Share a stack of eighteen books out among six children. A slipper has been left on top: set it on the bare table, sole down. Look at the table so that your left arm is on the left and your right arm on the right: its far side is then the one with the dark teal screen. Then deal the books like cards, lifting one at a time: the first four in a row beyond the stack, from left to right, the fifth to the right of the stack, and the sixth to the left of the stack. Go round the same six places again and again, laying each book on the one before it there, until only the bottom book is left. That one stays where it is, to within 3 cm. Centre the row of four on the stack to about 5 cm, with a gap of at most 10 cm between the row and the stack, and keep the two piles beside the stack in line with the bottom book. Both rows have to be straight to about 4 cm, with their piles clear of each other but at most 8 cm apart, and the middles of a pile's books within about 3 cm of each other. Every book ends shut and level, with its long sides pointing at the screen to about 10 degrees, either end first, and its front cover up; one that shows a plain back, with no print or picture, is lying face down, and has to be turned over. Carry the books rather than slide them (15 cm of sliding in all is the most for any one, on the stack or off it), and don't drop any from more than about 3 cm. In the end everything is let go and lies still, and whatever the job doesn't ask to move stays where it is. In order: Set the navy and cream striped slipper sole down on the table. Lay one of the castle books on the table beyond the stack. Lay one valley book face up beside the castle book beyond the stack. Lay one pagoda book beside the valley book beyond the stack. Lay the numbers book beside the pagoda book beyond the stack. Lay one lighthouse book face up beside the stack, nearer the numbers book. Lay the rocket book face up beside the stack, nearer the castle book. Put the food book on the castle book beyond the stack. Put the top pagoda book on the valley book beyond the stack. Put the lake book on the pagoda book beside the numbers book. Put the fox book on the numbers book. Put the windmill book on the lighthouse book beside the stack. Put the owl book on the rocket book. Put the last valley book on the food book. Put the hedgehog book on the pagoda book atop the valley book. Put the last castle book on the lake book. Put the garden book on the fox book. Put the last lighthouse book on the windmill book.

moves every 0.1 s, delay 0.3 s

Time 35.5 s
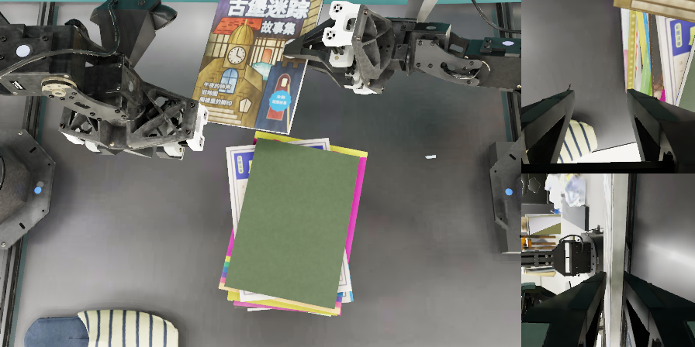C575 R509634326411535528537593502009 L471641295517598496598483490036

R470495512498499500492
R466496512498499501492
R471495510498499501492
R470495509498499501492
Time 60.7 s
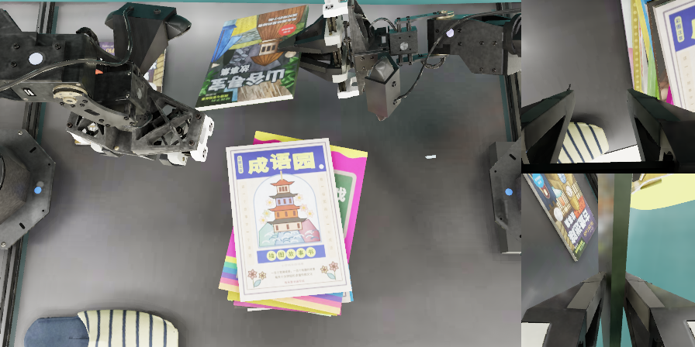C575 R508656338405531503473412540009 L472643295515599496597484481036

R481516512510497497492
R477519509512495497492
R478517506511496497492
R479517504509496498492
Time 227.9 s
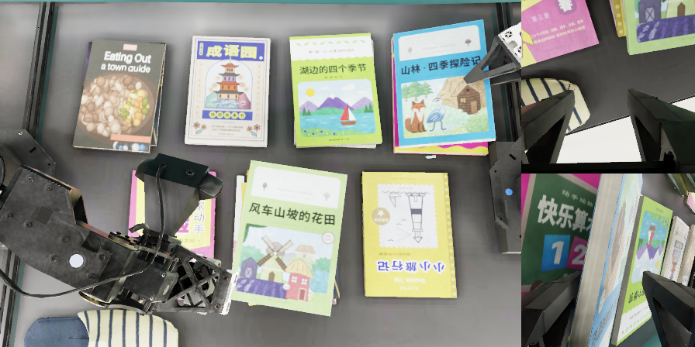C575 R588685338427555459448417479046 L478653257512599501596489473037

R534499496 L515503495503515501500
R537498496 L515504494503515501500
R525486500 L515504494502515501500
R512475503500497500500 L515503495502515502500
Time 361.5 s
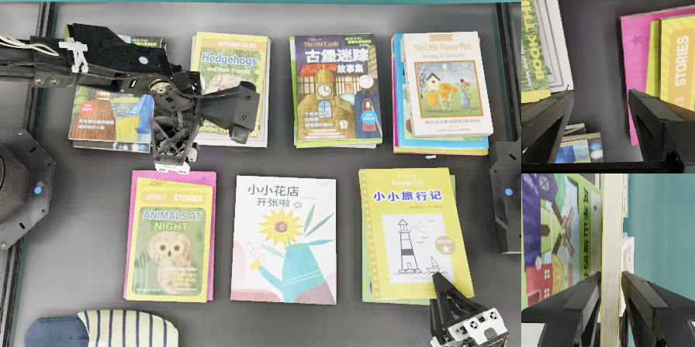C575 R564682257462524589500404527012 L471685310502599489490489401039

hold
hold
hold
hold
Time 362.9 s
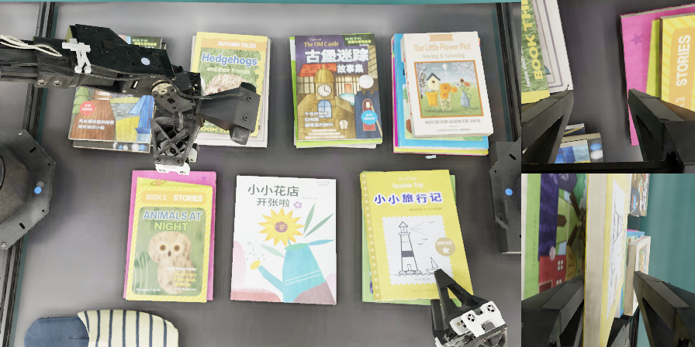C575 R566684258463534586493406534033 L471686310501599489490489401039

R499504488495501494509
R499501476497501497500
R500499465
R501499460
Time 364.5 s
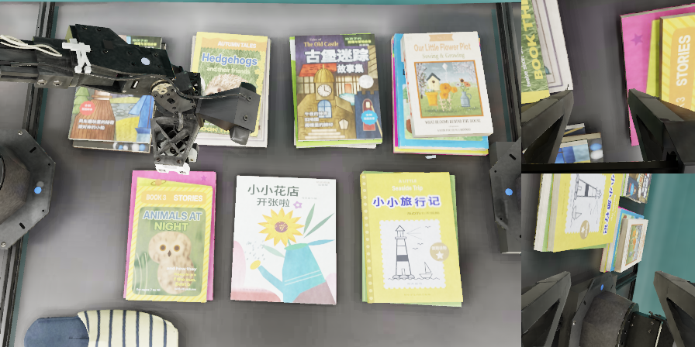C575 R575660222467546582485411543060 L471686310501599489490489401039

R498505497
R498505497
R498503498
R499502499
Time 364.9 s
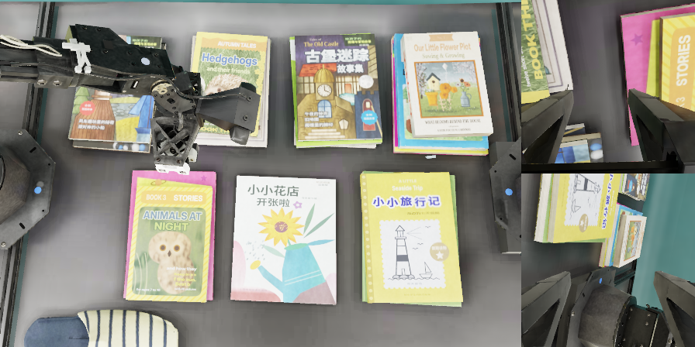C575 R576658220467546582484411543060 L471686310501599489490489401039

hold
hold
hold
hold
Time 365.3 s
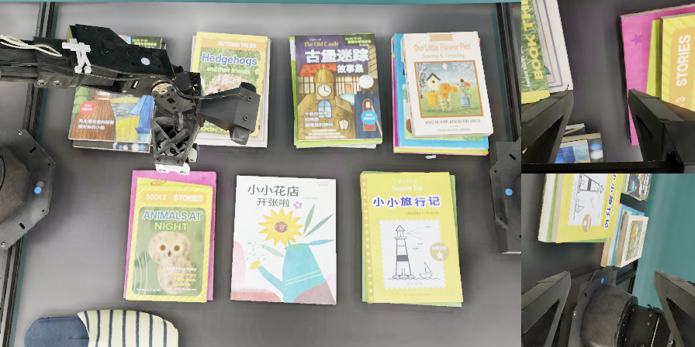C575 R576659220467546582483411543060 L471686310501599489490489401039

hold
hold
hold
hold
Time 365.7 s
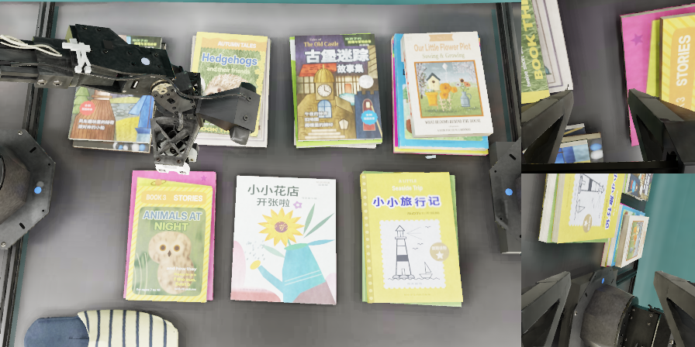C575 R576659220467546582483411543060 L471686310501599489490489401039

hold
hold
hold
hold
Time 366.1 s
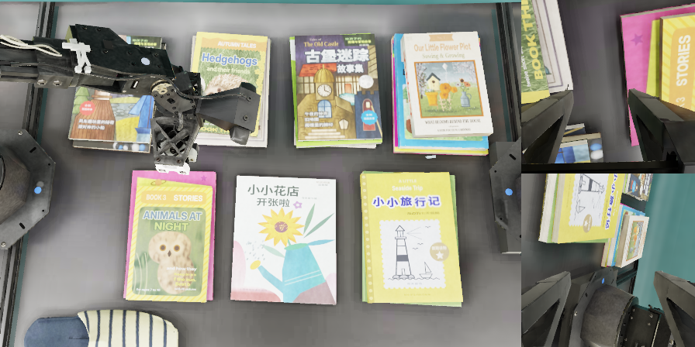C575 R576659220467546582483411543060 L471686310501599489490489401039

hold
hold
hold
hold
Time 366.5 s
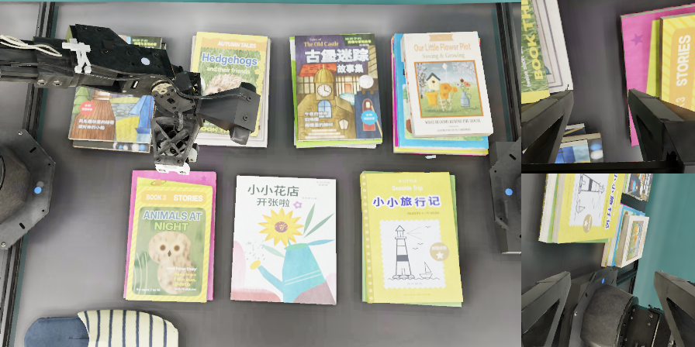C575 R576659220467546582483411543060 L471686310501599489490489401039

done
